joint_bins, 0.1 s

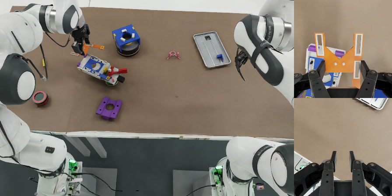R joints -11 -33 11 -139 7 108 -42, 383 -384 248, 0 0 -100, 63 -77 0, 28. L joints -11 1 -1 -125 -3 126 -85, 530 318 122, -1 -4 -100, 98 -21 0, 70. Camera -181 9 1031, 44 0 -90, 3 -100 2

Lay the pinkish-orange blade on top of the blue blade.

128 128 128 128 128 128 128 83 126 123 126 124 128 127 130 86
